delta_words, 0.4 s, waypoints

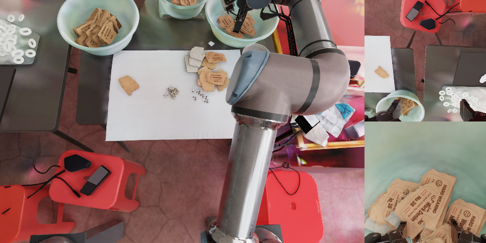R 270 753 701, 0 100 0, -30 0 -95, 65. L -423 350 182, -4 89 45, -100 -1 -6, 87. Camera 768, 4 95 32, 100 -4 0

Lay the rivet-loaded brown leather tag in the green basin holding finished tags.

R left 1 up 16 tipaway 0 open 1 L open 1
